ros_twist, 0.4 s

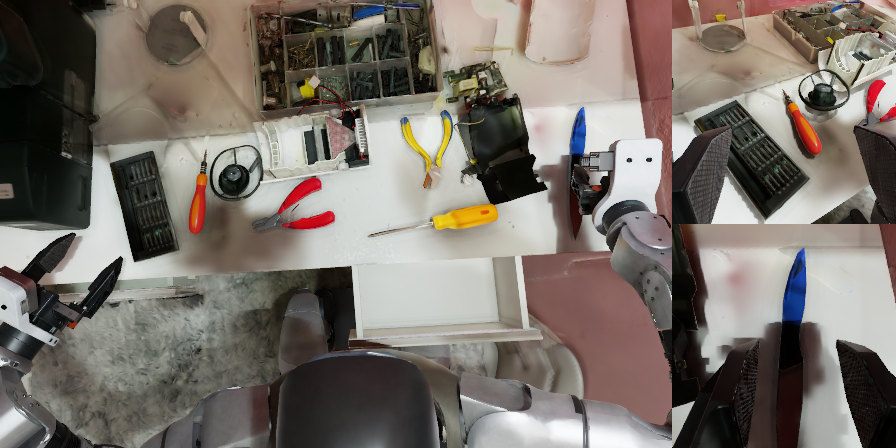R 272 -331 69, 69 -12 -71, -7 -99 10, 41. L 199 317 159, 79 -46 -40, -47 -88 6, 66. Camera 151 -6 703, 11 5 -99, -6 -100 -5

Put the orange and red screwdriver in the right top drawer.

right_twist: {linear: {x: 0.000, y: 0.000, z: 0.000}, angular: {x: 0.00, y: 0.00, z: 0.00}}
right_gripper: {position: 0.040}
left_twist: {linear: {x: 0.074, y: -0.065, z: -0.087}, angular: {x: -0.08, y: 0.44, z: 0.12}}
left_gripper: {position: 0.051}
